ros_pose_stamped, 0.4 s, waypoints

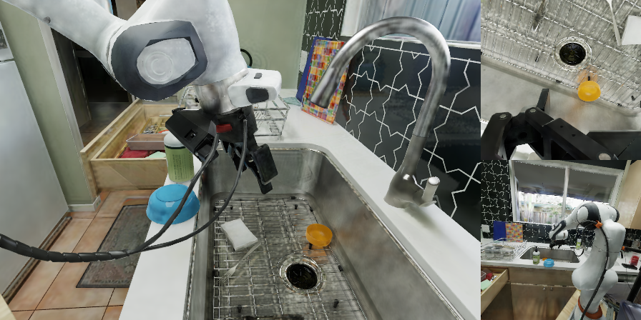R 519 -249 96, 27 -17 -95, 42 91 -5, 89. Camera 147 -477 369, 72 51 -46, 59 -81 2
pose: {position: {x: 0.5187, y: -0.2485, z: 0.0957}, orientation: {x: 0.208, y: 0.965, z: -0.058, w: 0.150}}
gripper: {position: 0.0888}

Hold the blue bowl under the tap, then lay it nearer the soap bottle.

pose: {position: {x: 0.4445, y: -0.0860, z: 0.0890}, orientation: {x: 0.139, y: 0.990, z: 0.000, w: -0.002}}
